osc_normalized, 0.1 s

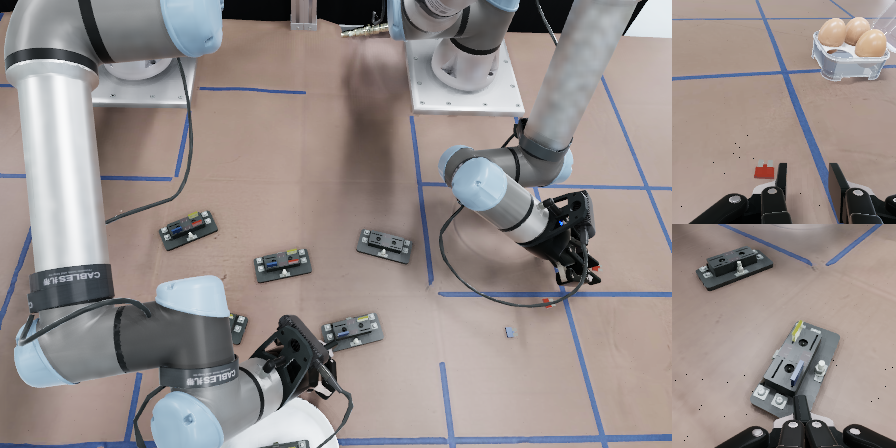R 654 53 20, -48 56 -68, 76 65 0, 0. L 522 519 39, 25 81 -53, 97 -24 9, 32. Camera 871 14 798, -50 6 -86, 2 100 6

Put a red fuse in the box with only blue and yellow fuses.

[0.000, 0.000, 0.000, 0.000, 0.000, 0.000, 0.99, -0.014, 0.010, -0.003, 0.006, 0.010, -0.001, 0.27]
